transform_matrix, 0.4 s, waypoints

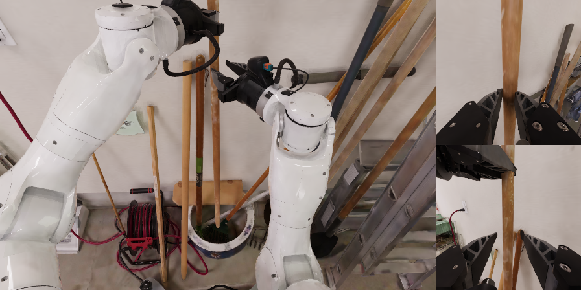R 604 -55 1159, 84 53 -7, 53 -85 -6, 47. L 645 -35 1274, 78 -58 -22, -58 -81 7, 20. Camera 67 7 1551, 62 -6 -78, -9 -100 0
right matrix: 0.090 0.529 0.844 0.604 -0.018 -0.847 0.532 -0.055 0.996 -0.063 -0.067 1.159; gripper: 0.047
left matrix: 0.221 -0.579 0.785 0.645 -0.074 -0.812 -0.578 -0.035 0.973 0.070 -0.222 1.274; gripper: 0.020

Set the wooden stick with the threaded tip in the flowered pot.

right matrix: 0.091 0.532 0.842 0.633 -0.015 -0.845 0.535 -0.036 0.996 -0.061 -0.069 1.159; gripper: 0.043
left gripper: 0.000
